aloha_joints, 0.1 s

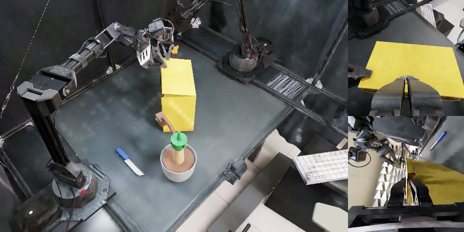R joints -47 18 24 88 93 -51, 115 -69 224, -72 69 2, 10 13 -99, 3. L joints 24 6 0 -41 65 70, 64 -7 264, -43 -56 -71, -81 59 2, 0. Camera -510 512 918, 45 -44 -78, -71 -71 0
[0.424, 0.098, 0.003, -0.716, 1.129, 1.223, 0.00, -0.817, 0.314, 0.412, 1.541, 1.627, -0.894, 0.04]

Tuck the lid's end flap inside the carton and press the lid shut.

[0.416, 0.091, -0.006, -0.694, 1.172, 1.256, 0.00, -0.825, 0.320, 0.416, 1.528, 1.627, -0.906, 0.00]
